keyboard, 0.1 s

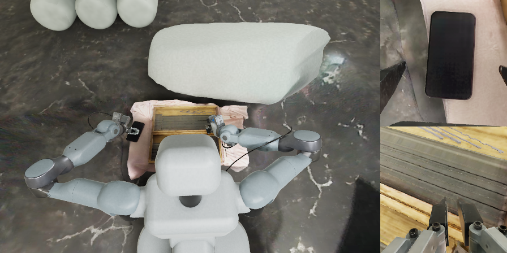R 79 1220 704, -33 74 58, 89 4 45, 12. L -388 1213 683, 12 86 49, 97 0 -24, 101. Camera 1533, -2 87 50, 100 2 0

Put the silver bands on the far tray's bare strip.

R> d21 f3 s20 k2 e4 l1
